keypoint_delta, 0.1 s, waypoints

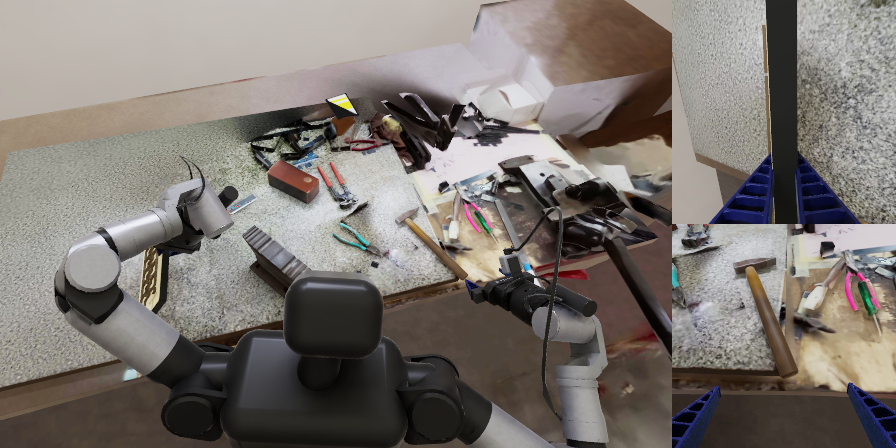R 425 949 494, -26 59 77, 95 0 32, 103. L -427 907 526, -59 80 10, 80 58 15, 18. Camera 1075, 2 82 57, 100 -2 0

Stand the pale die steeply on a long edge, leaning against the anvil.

L539484506496497484525520484
